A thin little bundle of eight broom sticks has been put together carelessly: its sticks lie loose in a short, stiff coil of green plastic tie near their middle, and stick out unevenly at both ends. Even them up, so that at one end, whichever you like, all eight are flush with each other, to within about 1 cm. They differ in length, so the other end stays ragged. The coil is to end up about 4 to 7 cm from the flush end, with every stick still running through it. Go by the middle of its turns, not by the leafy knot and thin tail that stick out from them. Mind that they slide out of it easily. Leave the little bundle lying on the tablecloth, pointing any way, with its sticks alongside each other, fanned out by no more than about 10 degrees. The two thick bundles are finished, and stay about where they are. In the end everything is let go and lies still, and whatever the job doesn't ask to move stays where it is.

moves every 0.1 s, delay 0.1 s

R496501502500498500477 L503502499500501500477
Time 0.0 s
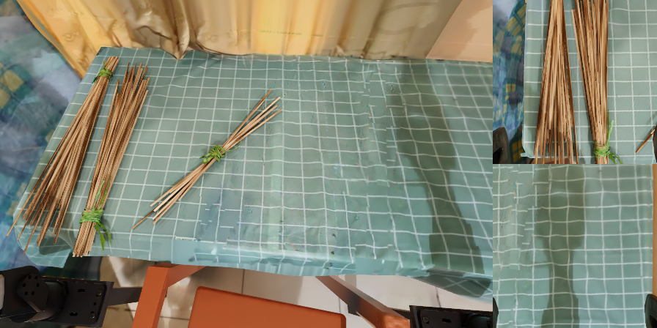C564 R620565298505587549600498492098 L399566315505588548600498492098

R493503504500496501477 L507504498501502500477
R476509512502486502488 L523513493504506499487
R459516520503476503500 L538518489507511498500
R439522529505464505500 L553523484511515497500
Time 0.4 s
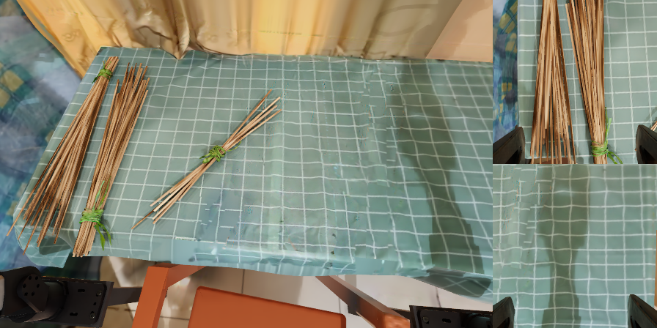C564 R617567299502587549600499498076 L403571313508589546599498487075

R430522534508458506500 L559524486515516496500
R425524537510454507500 L563530489516517495500
R423527539510452508500 L562531493517516494500
R422529538511451509500 L560533497518514493500
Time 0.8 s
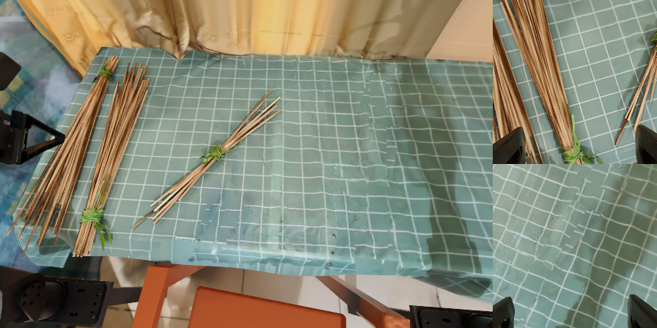C564 R596577306477586546592504538076 L423585304523585548593496463075

R421529537511451509500 L559533499518514492500
R421531534512450510500 L557535502519514491500
R421531531512450510500 L556535504519514490500
R422532528512450511500 L552539507518512489500
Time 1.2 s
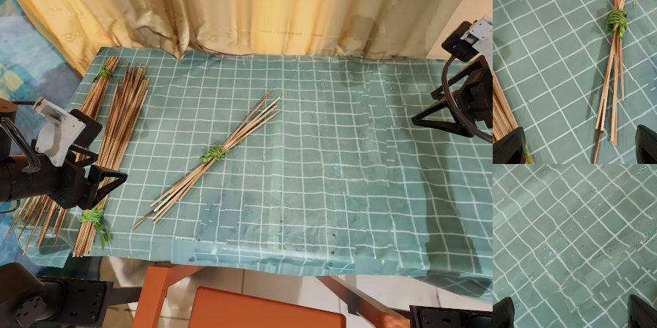C564 R573590317452582531564508576076 L442603297536580548582498442075

R423528526512450512500 L549539509518510488500
R432520522512456512500 L538534514515505489500
R442515516511461511500 L530527516513501490500
R461507507508472509500 L522506519512498490500
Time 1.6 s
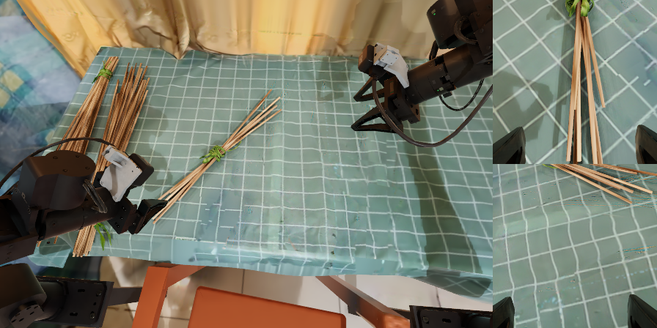C564 R552604326436576510523506597076 L453625294545576548573500431074

R475500501505481507500 L517494517510497490500
R487497495501489506500 L512485515509497491500
R492495494499493505500 L508487511506498493500
R493496494498495504500 L505493506504498496500
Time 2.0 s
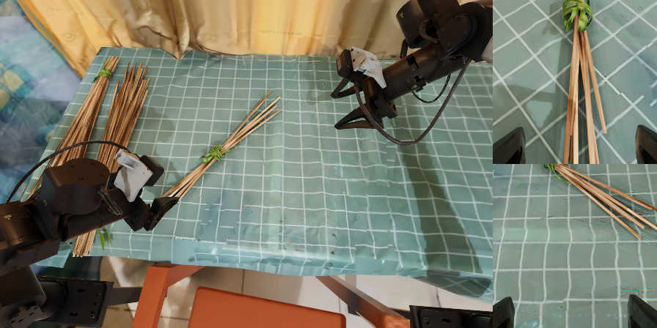C564 R546606329432573504505499600076 L457627297549569553573501432075

R494498494497497503500 L503496504502498497500
R494499494497497503500 L501497503502498498500
R494499495497497503500 L501498503
R495499496497498503500 L501498502
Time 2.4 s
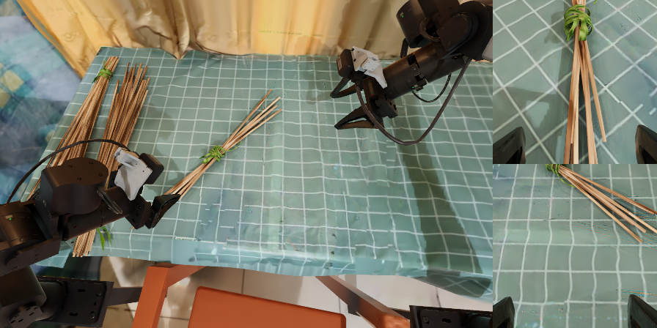C564 R546605328431573503504499600076 L457626298550568554573501432075

R496499497498499502500 L501498501
R498499497
R499499498
hold
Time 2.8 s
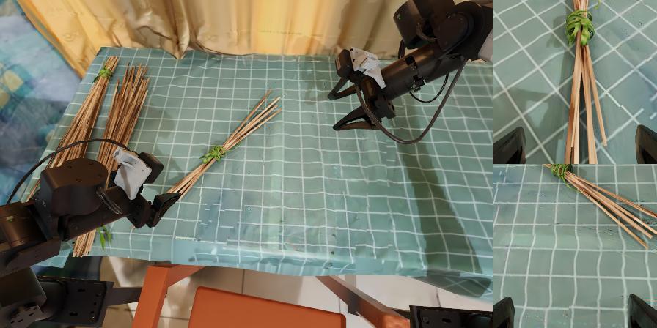C564 R544605327430571500502502600076 L458625299550566556574501433075

hold
hold
R497501500500500500493 L504503502
R494502500500500500493 L507506505
R478506501500499501487 L513516509500498500500
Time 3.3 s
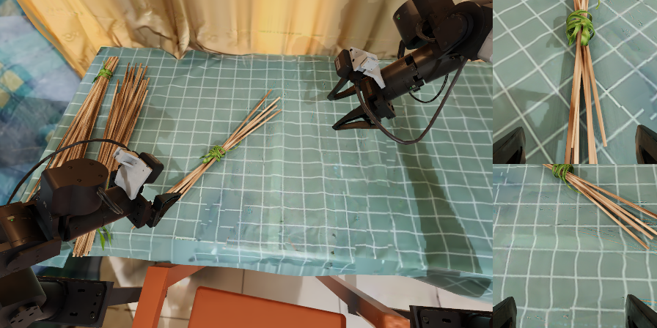C564 R544605327429571500502502600071 L458626299550567556574501433074

R464511503500499502491 L518521513500496499500
R451516505500498502495 L517525513501496498500
R444519508501499503500 L514524513503496497500
R443518511502500504500 L510514512505497495500
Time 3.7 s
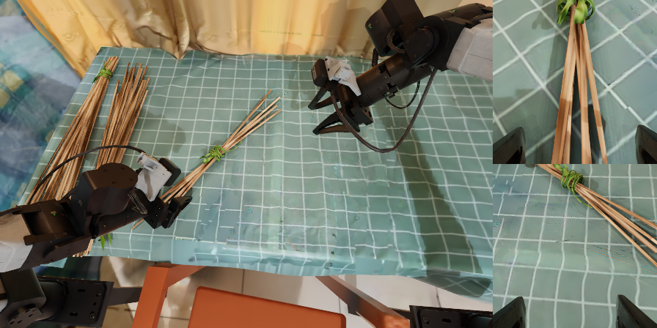C564 R532609325429570495497503600061 L461636300546571554575501434074

R444517513502501504500 L508506510505498495500
R444518515502501505500 L507499509505499495500
R444520514503501505500 L504501506503499497500
R448522512502501504500 L502504503
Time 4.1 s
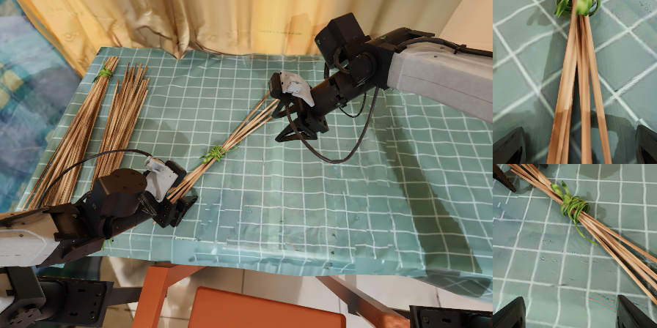C564 R514616325427568492492504600061 L463640302547568557577501436074

R451523511502501504500 L501506502
R461519512503503503500 L500506501500500500493
R470517511503504502500 L499506500499500501493
R481509512503504501500 L498506498499500501486
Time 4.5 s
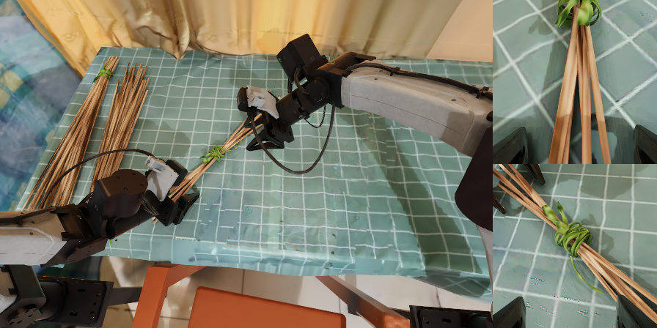C564 R499624325425565489489505599061 L464640303548565559577501436070

R488504514504504501500 L497506497498500502486
R494501514504504501500 L497506497498500502486
R498502513504504500500 L498506497498501502486
R499502512504504500500 L498506497498501502486
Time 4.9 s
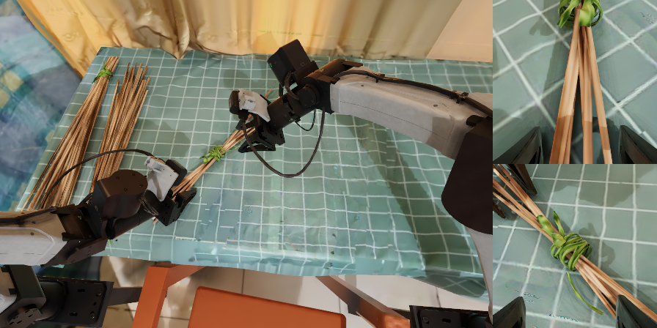C564 R496625325424564489490504599061 L464640304548565559577501437049

R499503511503504499500 L498506497498501502486
R500503510503504499500 L498506497498501502486
R500504510503503499500 L498506497498501502486
R500503508503503499500 L498505497498500502486
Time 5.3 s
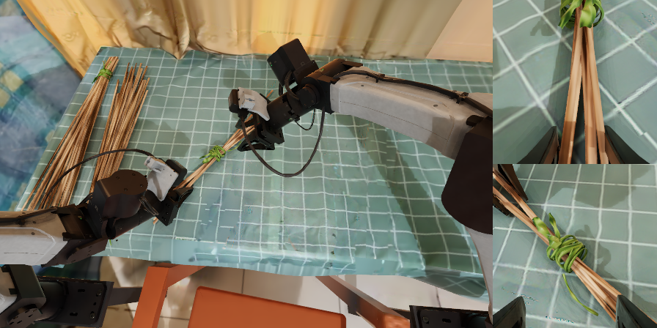C564 R495625326424564491491504600061 L464640304548565560577501437030

R500503506 L498505497498501502486
R501503504 L498505497498501502488
R501503502 L498505497498501502491
R501503500 L498505497498501501493
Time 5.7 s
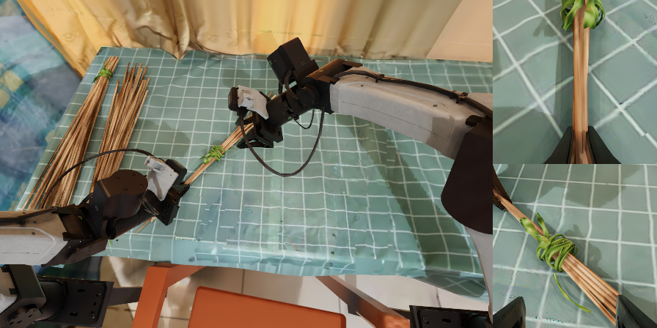C564 R495625328424565494493501600061 L464640304548564560578501437009

R501503499 L498505497498501501494
R501502499 L498505497498501501495
L499505496498501501495
L499505496
